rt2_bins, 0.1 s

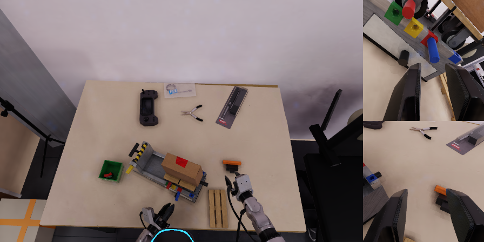R 341 -211 152, 83 38 -40, 43 -90 1, 42. L 220 36 81, 84 -53 -14, -26 -60 76, 26. Camera 67 -24 1099, 48 3 -88, 5 -100 -1

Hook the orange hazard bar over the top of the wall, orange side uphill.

0 130 124 117 127 132 115 125 128 128 128 128 128 128 173
